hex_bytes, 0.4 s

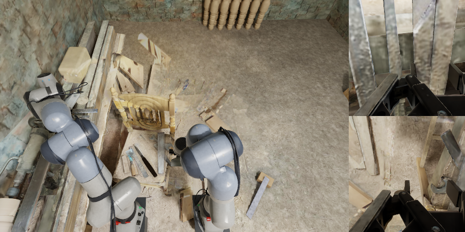R 39 1223 520, -1 97 25, -100 -1 -1, 58. L -681 1052 676, 4 98 -21, -2 -21 -98, 50. Camera 1357, 0 83 56, 100 0 0

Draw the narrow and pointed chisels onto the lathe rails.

7FE8037F880D7FA8035787FC7E78848047FD808E3D
